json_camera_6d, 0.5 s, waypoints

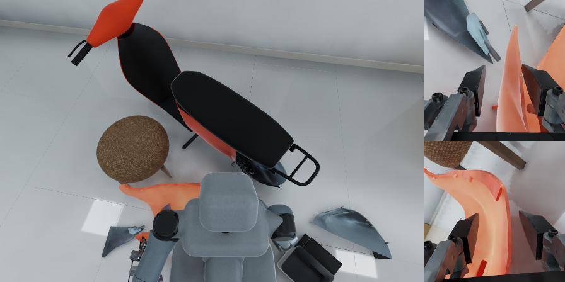R -53 333 1475, -94 -5 33, 33 -9 94, 44. L -427 607 1311, -41 -31 86, 34 -93 -17, 37. Camera 1587, -2 -47 -88
{"right": {"position": [-0.053, 0.333, 1.475], "rotation": [0.019, -0.994, -0.108, 0.334, -0.095, 0.938], "gripper": 0.044}, "left": {"position": [-0.427, 0.607, 1.311], "rotation": [-0.847, -0.218, -0.484, 0.336, -0.926, -0.171], "gripper": 0.037}}

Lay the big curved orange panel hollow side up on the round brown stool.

{"right": {"position": [-0.066, 0.332, 1.481], "rotation": [0.017, -0.994, -0.108, 0.335, -0.096, 0.937], "gripper": 0.000}, "left": {"position": [-0.423, 0.602, 1.315], "rotation": [-0.787, -0.164, -0.595, 0.332, -0.925, -0.184], "gripper": 0.000}}
